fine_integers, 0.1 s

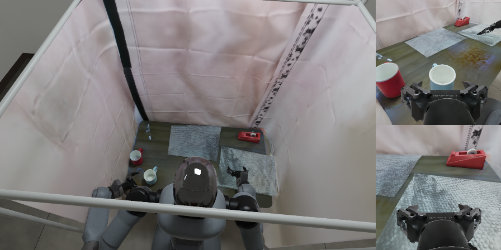R 392 -302 17, 79 5 -61, 6 -100 0, 102. L 216 311 112, 59 -56 -58, -69 -72 0, 102. Camera -187 18 1431, 53 3 -85, 8 -100 2
39152,-30203,1675,-27953,-808,-13733,10180,21582,31111,11168,23398,-9401,12138,10180

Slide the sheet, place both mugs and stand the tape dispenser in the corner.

38979,-30009,172,-28005,-806,-13657,10180,22614,30160,9965,23382,-9396,12181,10180
